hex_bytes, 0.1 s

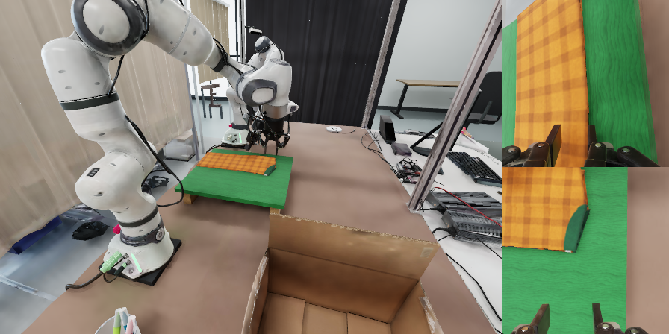R 85 381 814, -1 98 22, 98 5 -20, 44. L -21 501 1114, -45 77 -45, 24 59 77, 29. Camera 649, 0 49 87, 100 0 0

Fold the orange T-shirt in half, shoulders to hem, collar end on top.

8757F086D7DC7BD856811800800800800800800ADE
